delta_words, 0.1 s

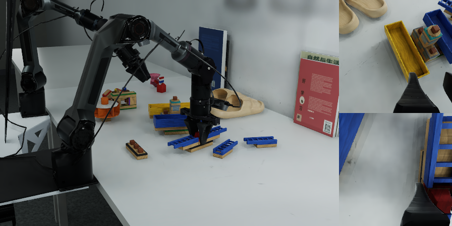R 93 423 1076, 1 100 0, 68 -1 -74, 31. L -81 294 1332, 64 74 -19, -23 -5 -97, 38. Camera 451, 0 30 95, 100 -1 0

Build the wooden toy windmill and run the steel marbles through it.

R left 4 up 14 near 1 tipaway 0 close 31 L right 0 tipaway 0 close 1
